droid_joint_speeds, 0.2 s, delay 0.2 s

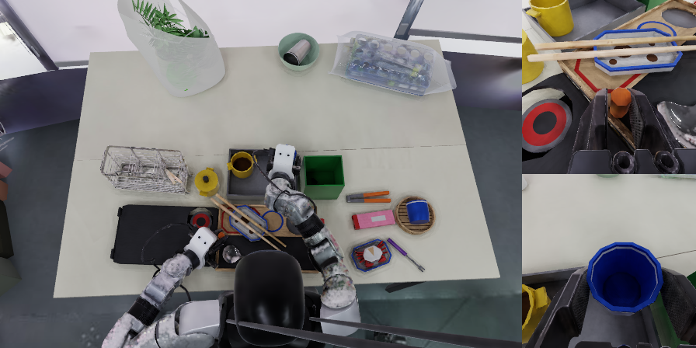R joints -55 -8 22 10 58 41 -69, 428 -67 92, 83 -22 -52, -23 -97 5, 56. L joints 19 63 -3 -42 -44 21 -13, 218 112 62, 62 -61 -50, -70 -71 0, 16. Camera -26 20 1103, 37 -1 -93, -3 -100 0

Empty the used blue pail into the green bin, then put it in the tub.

[0.08, 0.02, 0.06, 0.12, -0.09, -0.17, 0.17, 0.82, 0.00, 0.00, 0.00, 0.00, 0.00, 0.00, 0.00, 0.87]
